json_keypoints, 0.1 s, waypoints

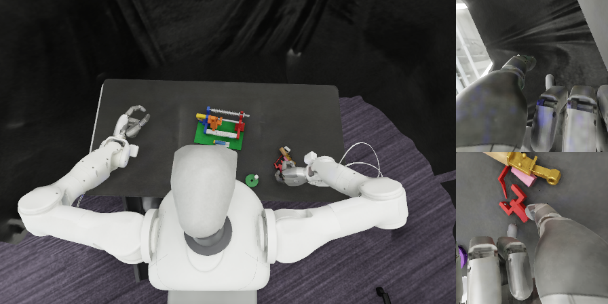R 277 -314 28, 60 24 -77, 37 -93 0, 29, tips -39 -80 196, -36 -115 195, -17 -77 100, 3 -78 93, 23 -84 83. L 491 276 185, 52 -84 -18, 77 55 -34, 30, tips -45 75 198, -43 113 198, -20 75 101, 1 77 96, 18 80 85. Camera -9 -42 1240, 30 -2 -95, -2 -100 1
{"right": {"points": [205.7, -342.2, 120.2, 268.2, -291.2, 28.1, 286.0, -336.4, 28.0], "thumb": [-39.0, -80.3, 196.4], "index": [-36.2, -115.1, 195.2], "middle": [-17.2, -77.3, 99.8], "ring": [2.7, -78.4, 93.2], "little": [22.6, -83.7, 83.4]}, "left": {"points": [429.1, 376.2, 206.7, 510.4, 289.6, 176.5, 472.2, 262.2, 193.4], "thumb": [-45.3, 75.3, 197.9], "index": [-42.9, 113.3, 197.7], "middle": [-19.7, 75.0, 100.6], "ring": [0.8, 77.0, 95.6], "little": [18.1, 80.3, 85.4]}}

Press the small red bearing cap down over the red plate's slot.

{"right": {"points": [207.2, -341.8, 114.9, 269.3, -290.2, 22.7, 287.7, -336.7, 22.6], "thumb": [-38.8, -81.2, 196.1], "index": [-35.8, -113.6, 194.7]}, "left": {"points": [429.7, 376.1, 207.2, 511.2, 289.7, 176.1, 471.0, 261.3, 193.6], "thumb": [-44.8, 76.4, 197.5], "index": [-42.5, 112.1, 197.3], "ring": [0.8, 76.9, 95.7], "little": [18.0, 80.4, 85.3]}}
